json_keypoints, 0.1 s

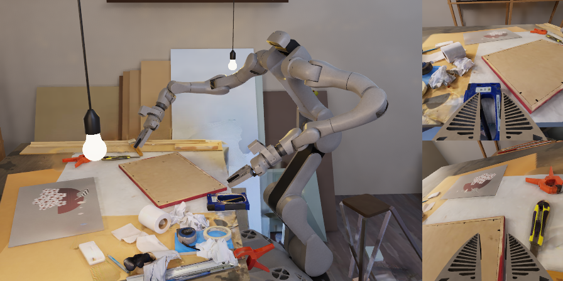R 658 -321 100, 61 47 -64, 30 -88 -36, 53. L 365 251 94, 79 -23 -57, -30 -95 -3, 41. Camera 982 1685 855, -32 -88 -34, -94 34 0
{"right": {"points": [585.5, -376.6, 177.1, 647.0, -288.1, 112.9, 669.1, -353.0, 86.6]}, "left": {"points": [270.3, 278.6, 163.0, 355.4, 221.7, 93.4, 373.8, 279.4, 95.1]}}

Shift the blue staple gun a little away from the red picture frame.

{"right": {"points": [585.4, -376.4, 177.4, 646.8, -287.4, 113.4, 669.2, -353.4, 86.7]}, "left": {"points": [256.5, 266.5, 168.9, 341.5, 208.7, 100.0, 359.3, 266.1, 100.1]}}
